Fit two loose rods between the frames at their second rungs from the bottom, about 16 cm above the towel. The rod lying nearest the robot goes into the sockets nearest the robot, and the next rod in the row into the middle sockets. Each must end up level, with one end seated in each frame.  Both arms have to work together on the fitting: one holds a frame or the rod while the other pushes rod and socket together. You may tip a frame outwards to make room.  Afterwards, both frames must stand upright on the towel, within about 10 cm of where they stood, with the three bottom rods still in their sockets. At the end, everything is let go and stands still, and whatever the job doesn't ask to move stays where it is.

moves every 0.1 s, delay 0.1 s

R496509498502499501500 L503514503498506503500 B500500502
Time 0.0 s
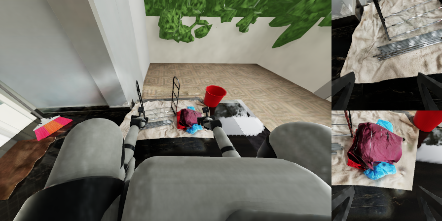C545 R584660382511567574598481503089e575605265 L444662382486569571598521498089e455604268

R491520493503499502500 L510531505495512506500
R493520491 L509525502495509504500
R492524489500499502494 L508521504496509504495
R490522493504498503494 L510525510496513506495
R491517494502499502500 L509522504496509504500
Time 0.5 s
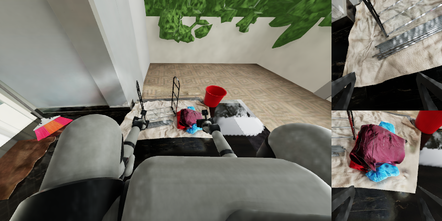C545 R581665382507561579599484504083e573606263 L445675384490573568592532479084e455600275

R491522490501499502500 L512521505496509504500
R490523492503499502500 L516528509496513506500
R492518493 L514521505496509503500
R491521490501498502493 L516517508496509502493
R489521493503498503493 L513522513496512505493
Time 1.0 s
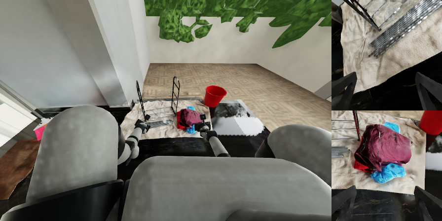C545 R578673379504558581599486505081e571608262 L448686385493576564584539463081e460595287

R492518494502499502500e494523490 L513521508497509503500
R496517493e494514494 L522517501498504498500
R493517494502499502500 L522522498496508500500
R495511497 L511519502497506502500
R494520494502499502500 L510525502497508503500e511524503
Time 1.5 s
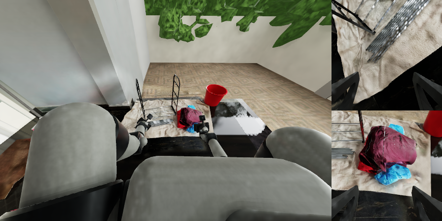C545 R575670378501553585599488506076e570609259 L451687387495579561575543450077e468591293

R495520493 L510523505497506502500e510523504
R496517493 L512515505498503499500
R494519494501499502494 L514517504498507501494
R494516494501499502494 L509516505498506502494
R491522493502499503500 L509525503496509504500
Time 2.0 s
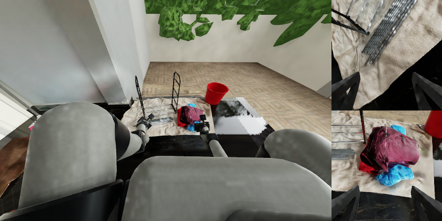C546 R574670371501551586599490505070e569614250 L454689385499581559568544441071e469594290

R493520493 L506524503496506503500
R494517494 L505517503498503501500
R491519494501498502500 L508519501498507503500
R492516495 L508517504497506503500
R489521493502498503500 L508525502496508505500e506524503
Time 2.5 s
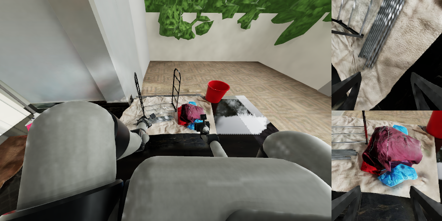C545 R570665375500548588599491505070e566613251 L453687392499583556559545433071e465591296

R492519494 L506522504497506503500
R493518493 L506516503498503500500
R491520493501499502493 L506520500497507503493
R492516495501499502493 L505517505497506504493
R490523492501499503500 L507525502497509505500e508525503
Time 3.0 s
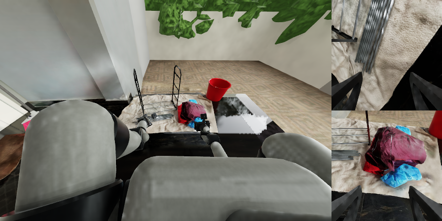C545 R569658372496544590599493508063e569612246 L456683390499585552548546426064e468589294

R493520494 L506523503496506503500e508525504
R494517494 L511517502497503499500
R491518494502499502500 L515520502498507502500
R493516495 L509516506498506502500
R490523493502498503500 L509524503497508504500
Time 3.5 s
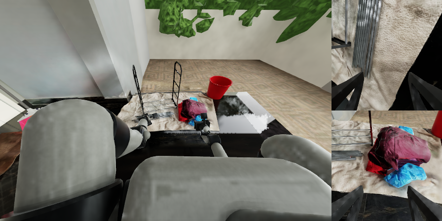C546 R570655369495540591600495508063e572613241 L460683390499587549537545419064e472589294

R493520494 L506522505497506503500
R494516494 L505517501497503501500
R493517495500499502493 L506520499497506503494
R494515495500499502493 L506515503497505503494
R492518494501499502500 L506521504496506503500e505524502
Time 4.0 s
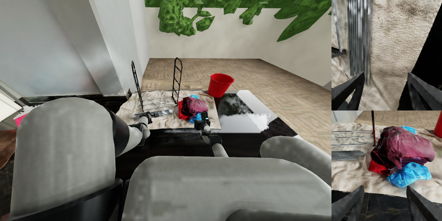C544 R566646377492537592599496511056e571610248 L459677400498589545528544415058e470584304

R491521493501499502500 L506524504496507503500e506527501
R493520494 L507519503498505502500
R493518494500499502500 L509519502498504501500
R494515495 L509517502497505501500
R494516495500499502500 L509515503497505502500
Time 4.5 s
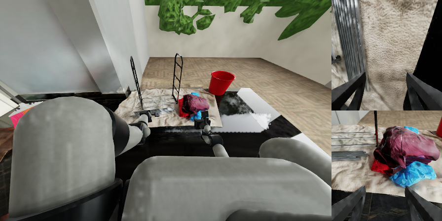C546 R563641370491534594599497510056e569611239 L459676396497591542517542411058e469583300

R495517495 L507514502498504502500
R495515495 L506513500498504501500
R495512496500500502500 L506512500498504501500
R495512496 L505511501498504502500
R495513495 L504511501498503502500
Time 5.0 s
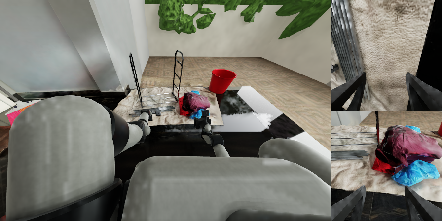C545 R563639369490533594599498511056e570610239 L461674397496591541510541409058e470581300

R495509496500499501500 L504509499498502501500
R496509497 L504507498
R497508497 L503503499
R497505498 L503502500
R497505498 L503502499
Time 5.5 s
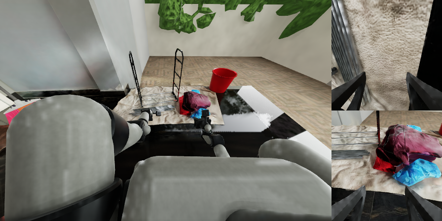C545 R562635367489532594599498512056e571608236 L461671395495592540508540409058e470579299

R497505498 L503502500
R497505498 L504503498
R497505498 L505503499
R497505498 L506503499
R497505498 L506503499
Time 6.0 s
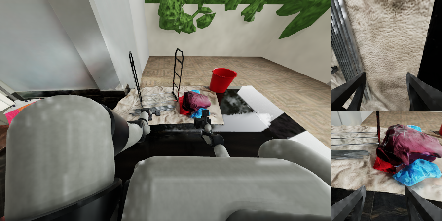C545 R562635367489532594599499512056e571608236 L460670395495592540508540409058e470579298

R498504498 L506503499
R499503499 L506503499
R500502499 L506503499
L506502499
R500502500 L506502499
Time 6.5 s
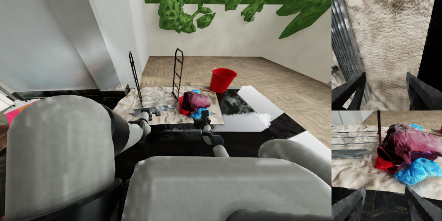C545 R562636366488533594599499513056e571608236 L460670395495592540508540409058e470579298

L506502499
L505502499
L505503499
L505503499
L505502499
L504502499
L504502499
L505503499
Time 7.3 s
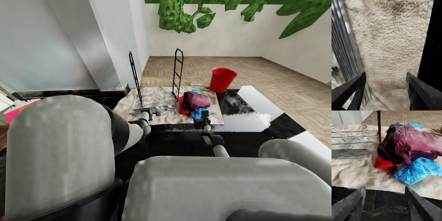C545 R562636366488533594599499513056e571608236 L461670395495592540508540409058e470579298

L504503498
L504503499
L504503499
L501503498e500503499
L494504497499499500500e498506496
L486505494499497501500e495511493
L476508489498496502500e492516487
L470511484497495503500e489519484
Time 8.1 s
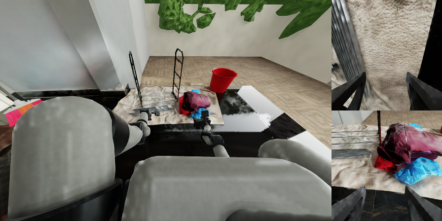C545 R562636366488533594599499513056e571608236 L456670394493591540510540409058e469582295

L465511480497494504500e488521481
L465509478497494503500e487524475
L468508474497494503500e486525471
L471508469497494503500e485526467
L478508466496496502500e486525464
